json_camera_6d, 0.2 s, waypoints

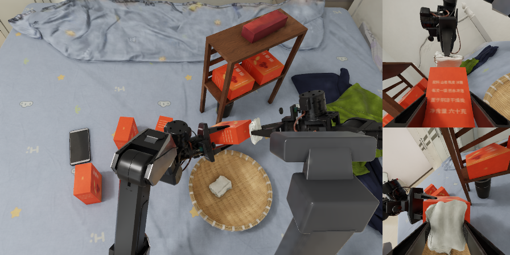R 204 8 741, -75 4 66, 63 -28 73, 42. L 114 26 770, 91 -26 33, 21 96 17, 49. Camera 876, 2 -53 -85
{"right": {"position": [0.204, 0.008, 0.741], "rotation": [-0.216, -0.959, -0.184, 0.626, -0.281, 0.727], "gripper": 0.042}, "left": {"position": [0.114, 0.026, 0.770], "rotation": [0.356, 0.082, -0.931, 0.211, 0.963, 0.166], "gripper": 0.049}}

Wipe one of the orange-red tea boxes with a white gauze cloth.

{"right": {"position": [0.198, 0.010, 0.748], "rotation": [-0.218, -0.959, -0.178, 0.628, -0.278, 0.727], "gripper": 0.000}, "left": {"position": [0.112, 0.028, 0.774], "rotation": [0.367, 0.073, -0.927, 0.211, 0.964, 0.160], "gripper": 0.006}}
